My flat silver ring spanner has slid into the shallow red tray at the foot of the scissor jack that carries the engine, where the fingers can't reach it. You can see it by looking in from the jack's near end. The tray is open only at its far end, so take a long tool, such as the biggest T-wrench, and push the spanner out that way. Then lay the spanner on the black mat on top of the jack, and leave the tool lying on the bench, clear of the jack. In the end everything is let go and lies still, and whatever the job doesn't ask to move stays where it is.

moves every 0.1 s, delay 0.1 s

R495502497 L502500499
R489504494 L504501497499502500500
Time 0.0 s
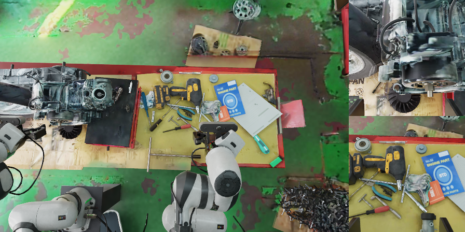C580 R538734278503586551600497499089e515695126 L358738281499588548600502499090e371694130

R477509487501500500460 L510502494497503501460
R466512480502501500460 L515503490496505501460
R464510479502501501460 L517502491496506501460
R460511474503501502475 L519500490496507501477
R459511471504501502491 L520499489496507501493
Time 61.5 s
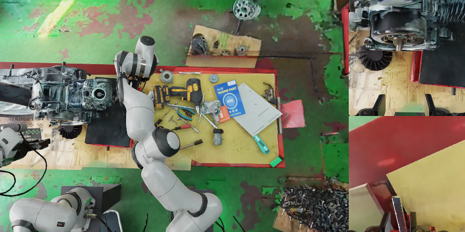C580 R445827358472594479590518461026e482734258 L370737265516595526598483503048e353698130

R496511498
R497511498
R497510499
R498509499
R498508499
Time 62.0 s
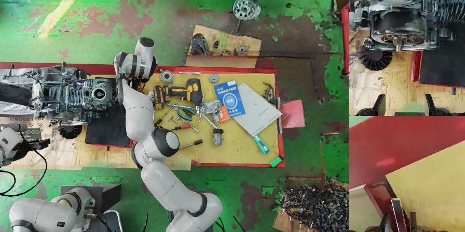C580 R444829358472594479590518461026e481735258 L370737265516595526598483503048e353698130

R498506499
R498506500
R498505500
R499505500
R499505499
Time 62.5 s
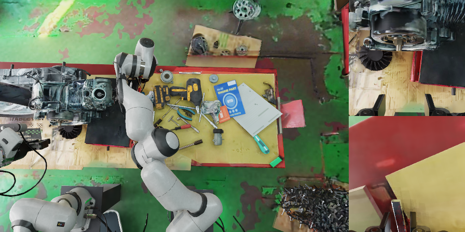C580 R444830358472594479590518461026e481735258 L370737265516595526598483503048e353698130

R499504499
hold
hold
hold
hold
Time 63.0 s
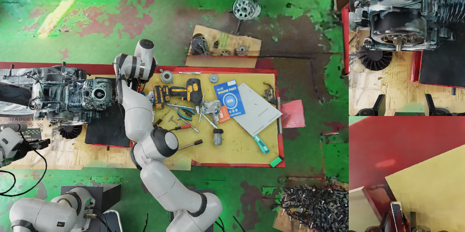C580 R443831358472594480591519462026e480735257 L370737265516595526599483503048e353698130

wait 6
R501499500500500501474
R501499500500500501474
R501499500500500501474
R501499500500500500488
R500498500500500500488
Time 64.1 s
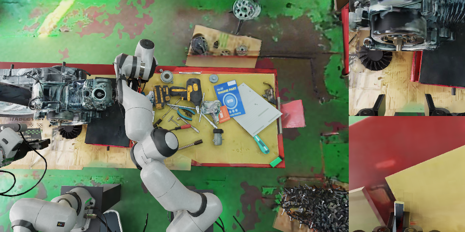C580 R443831358472594480591519462012e480735257 L370737265516595526599483503048e353698130

R500498500500500500488
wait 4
R501498502500501500490
R502498504500503500490
R504496512501508499490
R506494519502514499490
R508492526502520499490
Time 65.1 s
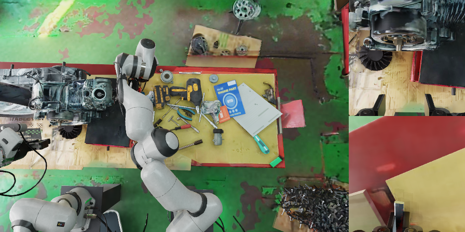C580 R444830360471594482589520460012e481735258 L370737265516595526599483503048e353698130

R511491529502523498490
R514491531502526497490
R515491532502528497490
R515490531502528497490
R516490529502528497490
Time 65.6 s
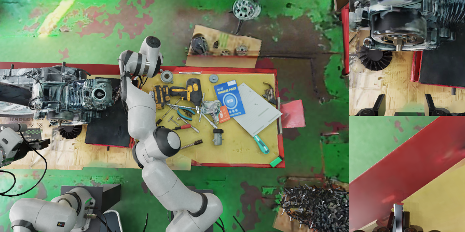C580 R449828369469595492577520440012e482734258 L370737265516595526599483503048e353698130

R520481522500527497490
R523474515499526497490
R529458503497525498490
R532444494495525498490
R531436481494522499490
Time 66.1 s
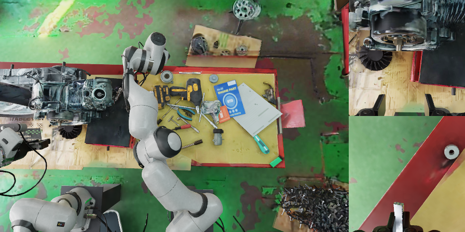C580 R459818379472596504552519417012e483730258 L370737265516595526599483503048e353698130

R529433470492520499490
R526435457492516498490e483446465
R525439448491513497490e483446460
R522445441491511497490
R518450438492509497490
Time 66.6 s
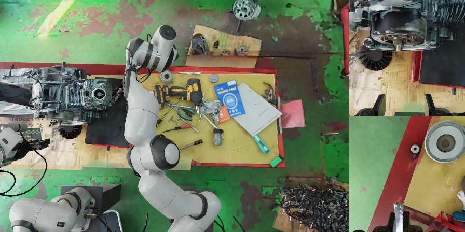C580 R468795373471596505535515408012e481714250 L370737265516595526599483503048e353698130

R512464437493508497490
R507475437494506498490
R503484439494506498490
R499492441496505497490
R497497443497505497490e488473450
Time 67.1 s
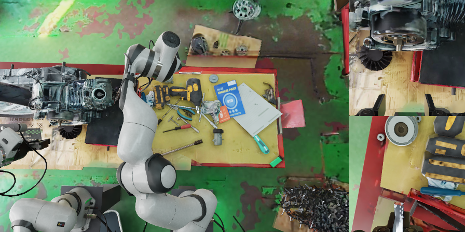C580 R472779354471596501528510404012e477698235 L370737265516595526599483503048e353698130

R495500443498505496490e488475448
R498501457498504496490
R497501458499504496490
R498500457499503496490
R498499452499504496490
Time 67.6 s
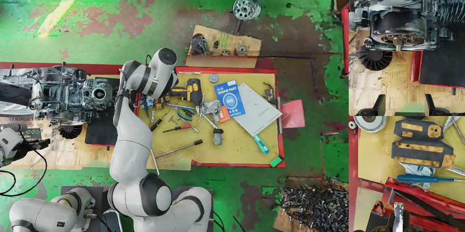C580 R468779336471596501524508403012e474689218 L370737265516595526599483503048e353698130

R498497460499503497490
R496497459499503497490
R496497457499503497490
R496497453499504497490
R497497460500503497490
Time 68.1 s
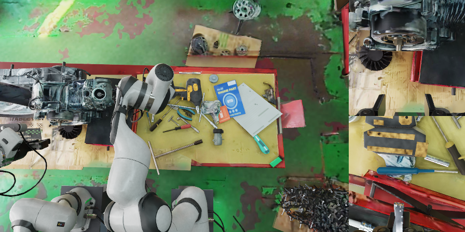C580 R465779321471596501522508403012e474684204 L370737265516595526599483503048e353698130

R496498459500503496490
R494498458500503496490
R492497455500504496490
R486497457501504496490
R480498460502504496490
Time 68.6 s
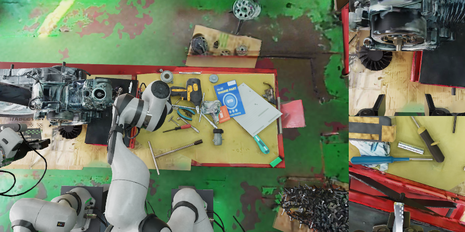C580 R462779306470596500520506402012e475681191 L370737265516595526599483503048e353698130

R477498465503504495490
R472499472504504495490
R468499477504504494490
R465499481505504494490
R476498489505504494490
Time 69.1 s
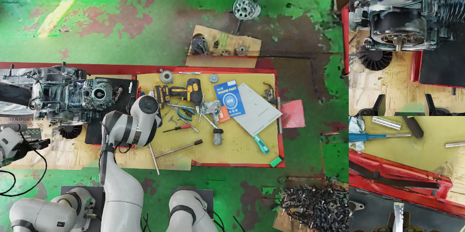C580 R449780291470595498519504402012e474682177 L370737265516595526599483503048e353698130

R475502490504503495490
R473505491504503495490
R473506491504503496490
R474510493504503496490
R478511496504503496490
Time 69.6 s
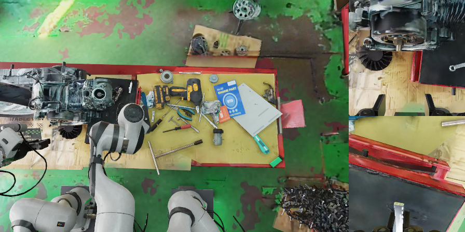C580 R438783285471596498519504402012e471686171 L370737265516595526599483503048e353698130

R482512498504503496490
R489508501504503496490
R493508503503503496490
R496507505503503496490e489511494
R498508506503503496490
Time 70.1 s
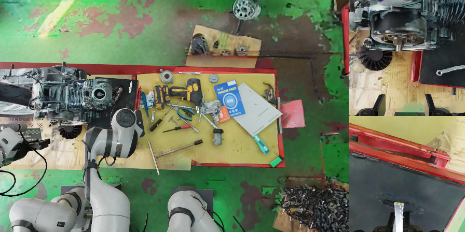C580 R432787282471596499519504402012e470687169 L370737265516595526599483503048e353698130

R498508507503503497490
R498505506503503497490
R499505506503502497490
R499506506503502497490
R499505506503502498490
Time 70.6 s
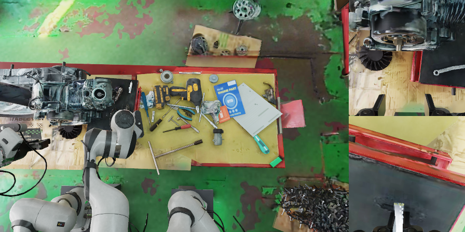C580 R431790282472596499518505402012e469688170 L370737265516595526599483503048e353698130

R500505506503502498490
R500503507503502498490
R500502507503501498490
R500500507503501498490
R500500506503501497490
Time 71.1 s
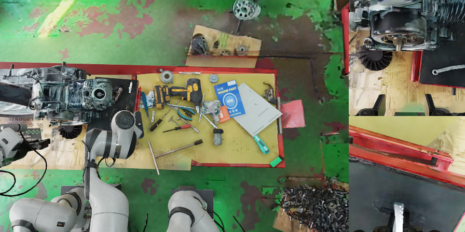C580 R431792282472596500517505402012e469688170 L370737265516595526599483503048e353698130

R500499506503501498490
R500499506503501498490
R500499506503501498490
R500499505502501497490
R500499504502500497490
R499499503
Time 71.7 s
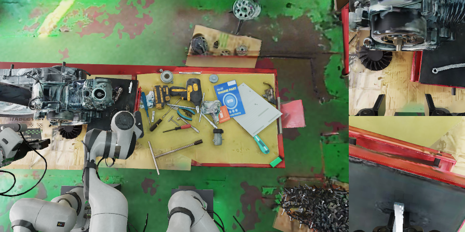C580 R431792283473596502517507402012e468689169 L370737265516595526599483503048e353698130

hold
hold
hold
R500500498
R500500498
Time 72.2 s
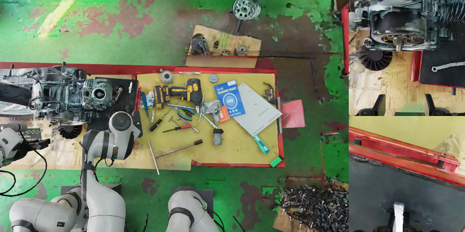C580 R431792284475597504517508402012e466691168 L370737265516595526599483503048e353698130

R500500498
R499500498
R499499498
R499499498
R499499498499500501520
R499499498499500501520
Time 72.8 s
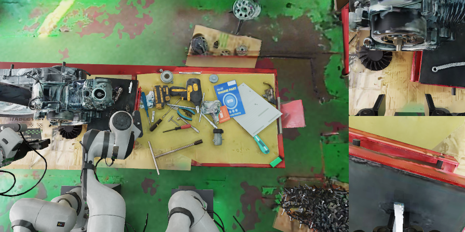C580 R431792284475597503517507402012e466691169 L370737265516595526599483503048e353698130

R499499499499500501520
R499499499500500501510
hold
hold
hold
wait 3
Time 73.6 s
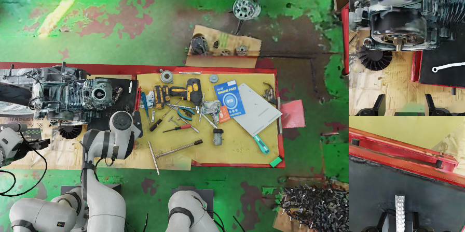C580 R431792283475597503516507402031e466691169 L370737265516595526599483503048e353698130

hold
R500495500
R501491500
R504480500
R506471499
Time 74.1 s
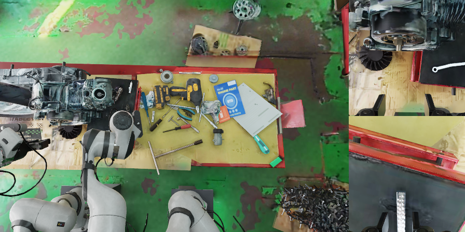C580 R431790284473596503516507402031e467690168 L370737265516595526599483503048e353698130

R515459496
R523452495499499497500
R528454495499499497500
R531459495499499496500
R527472495499500496500
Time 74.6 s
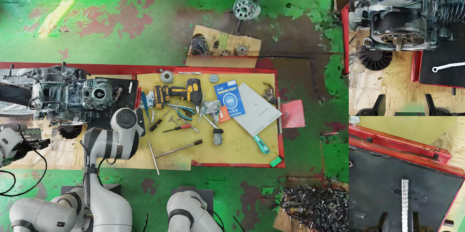C580 R435775284470595503516508402031e472687165 L370737265516595526599483503048e353698130

R523482495499500495500
R516493495500499495500
R512499495500499494500
R509501495500499494500
R509502495500499494500
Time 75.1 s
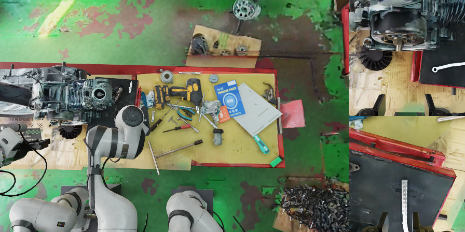C580 R440768283469595502515507401031e474686164 L370737265516595526599483503048e353698130

R509502496500499494500
R510502497500499494500
R508501498501500495500
R505499499501500496500
R503499500501500497500
R502499500
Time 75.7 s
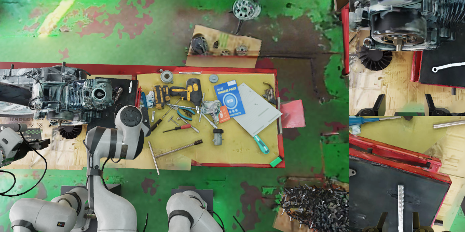C580 R442769282473596501517506402031e474686163 L370737265516595526599483503048e353698130

hold
hold
hold
hold
hold
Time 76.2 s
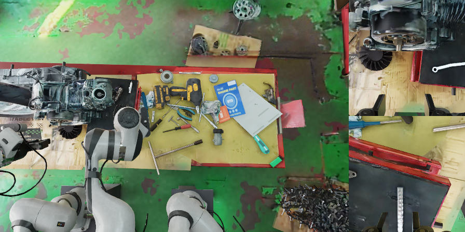C580 R442769282475597503517507402031e473688162 L370737265516595526599483503048e353698130

hold
hold
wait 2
R498500500
R498500500
R498500500
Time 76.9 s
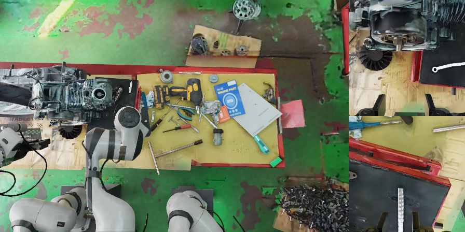C580 R442769282475597502516507402031e472688162 L370737265516595526599483503048e353698130

hold
hold
hold
hold
hold
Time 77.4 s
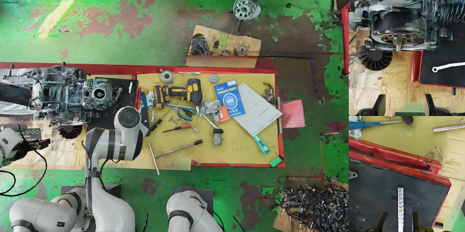C580 R442769282475597502517507402031e472688162 L370737265516595526599483503048e353698130

done
